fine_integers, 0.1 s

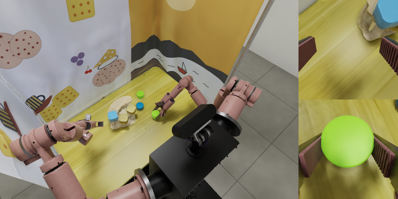R 372 -185 35, 18 51 -84, 94 -34 -1, 54. L 484 204 204, 41 -34 -85, -65 -76 0, 80. Camera -143 292 1226, 44 -36 -82, -63 -78 0
37248,-18500,3451,-22350,-15723,-6506,5411,48424,20426,20358,26773,-9848,7681,7977

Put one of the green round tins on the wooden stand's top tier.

38397,-17200,8225,-22341,-15732,-6578,4792,48410,20455,20334,26786,-9835,7672,8135
